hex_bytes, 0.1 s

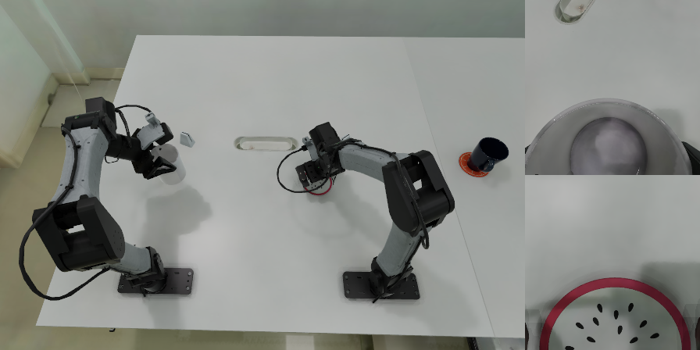R 166 872 505, -13 95 30, 92 0 40, 98. L -265 700 459, 57 77 28, 47 -2 -88, 80. Camera 899, 0 87 50, 100 0 0

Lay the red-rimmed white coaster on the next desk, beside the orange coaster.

7ED80382E800800800000800800800800800800415
